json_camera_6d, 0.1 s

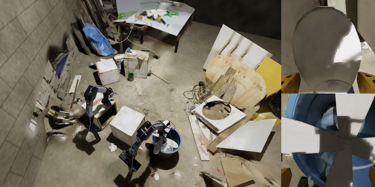R 205 429 1491, 7 57 82, 91 29 -28, 90. L -412 146 1715, -11 78 62, 76 47 -45, 64. Camera 1770, 0 -65 -76
{"right": {"position": [0.205, 0.429, 1.491], "rotation": [0.400, -0.765, 0.505, 0.914, 0.290, -0.283], "gripper": 0.090}, "left": {"position": [-0.412, 0.146, 1.715], "rotation": [0.642, -0.425, 0.638, 0.759, 0.467, -0.453], "gripper": 0.064}}

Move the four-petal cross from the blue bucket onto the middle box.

{"right": {"position": [0.230, 0.440, 1.480], "rotation": [0.445, -0.771, 0.457, 0.885, 0.300, -0.356], "gripper": 0.093}, "left": {"position": [-0.469, 0.103, 1.752], "rotation": [0.725, -0.426, 0.541, 0.682, 0.552, -0.480], "gripper": 0.059}}
